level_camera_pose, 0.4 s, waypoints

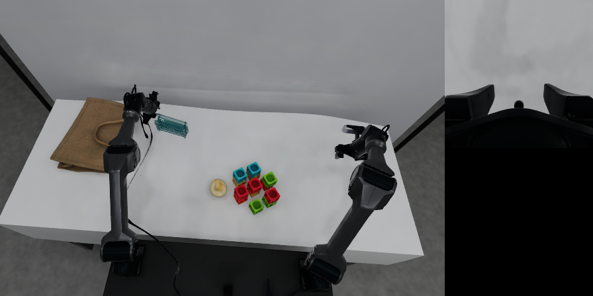R 524 968 527, 2 99 17, -99 0 12, 69. L -284 984 764, 10 88 47, -30 48 -83, 24. Camera 1101, 1 86 50, 100 -2 0
R631742382502599517401500512069 L429746441510588547470548417024

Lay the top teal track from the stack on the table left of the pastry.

R631742382502599517401500512070 L429750441507591542470542414024
